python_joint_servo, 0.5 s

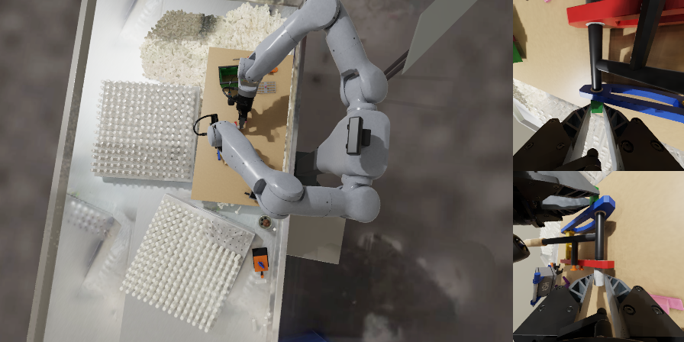R joints 29 -42 -58 -98 149 34 14, 434 -92 112, 13 72 -68, 13 -69 -71, 15. L joints 154 88 -132 -70 -17 -17 -32, 561 -58 124, 35 -28 -90, -17 92 -35, 17. Camera 334 175 1167, 1 -7 -100, -99 -10 0
right.servo_j([0.505, -0.727, -1.007, -1.705, 2.600, 0.596, 0.238])
right.gripper.move(0.015)
left.servo_j([2.693, 1.538, -2.299, -1.217, -0.291, -0.297, -0.556])
left.gripper.move(0.017)

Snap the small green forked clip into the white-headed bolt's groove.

right.servo_j([0.505, -0.727, -1.006, -1.705, 2.600, 0.595, 0.238])
right.gripper.move(0.033)
left.servo_j([2.690, 1.537, -2.298, -1.219, -0.293, -0.299, -0.558])
left.gripper.move(0.032)
